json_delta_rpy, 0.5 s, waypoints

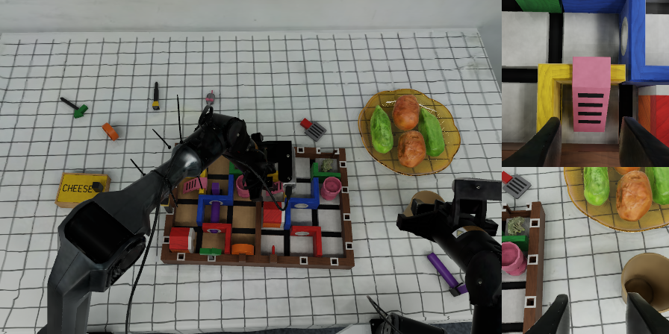R 205 -322 240, 67 -7 -74, -10 -99 0, 31. L 325 -70 93, -3 -42 -91, -100 6 0, 32. Camera 0 -2 866, 42 -3 -91, -4 -100 2

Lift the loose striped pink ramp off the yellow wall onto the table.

{"right": {"grip": 0.31}, "left": {"position": {"x": -2.6, "y": -19.1, "z": -38.9}, "rotation": {"roll": 0.0, "pitch": 0.1, "yaw": -0.7}, "grip": 0.30}}
